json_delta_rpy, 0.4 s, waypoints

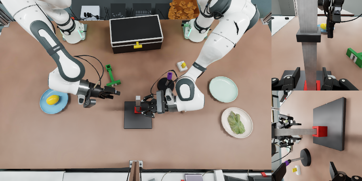R 586 -107 177, 5 82 -58, 1 -58 -82, 89. L 651 29 143, -1 -91 -42, -100 1 0, 50. Camera 820 19 943, -33 -1 -94, 0 100 -1

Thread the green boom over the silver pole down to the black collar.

{"right": {"position": {"x": -50.9, "y": -18.8, "z": -28.4}, "rotation": {"roll": -16.4, "pitch": -0.6, "yaw": 5.5}, "grip": 0.88}, "left": {"position": {"x": 0.6, "y": 54.8, "z": 25.4}, "rotation": {"roll": -0.1, "pitch": 0.0, "yaw": 0.0}}}
